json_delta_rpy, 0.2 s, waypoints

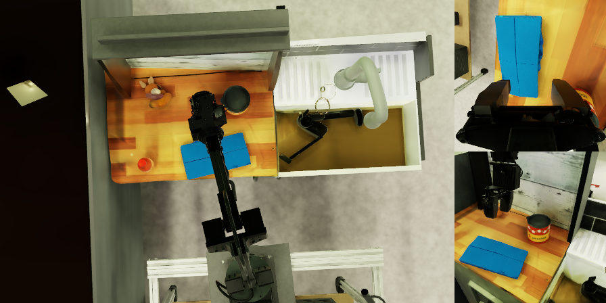R 320 50 109, -26 -4 -96, 96 13 -27, 47. Camera 205 30 1412, 5 -1 -100, -11 -99 0

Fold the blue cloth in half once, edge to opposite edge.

{"arm": {"position": {"x": 2.2, "y": -3.3, "z": 8.6}, "rotation": {"roll": -0.1, "pitch": -1.8, "yaw": -0.4}, "grip": 0.99}}
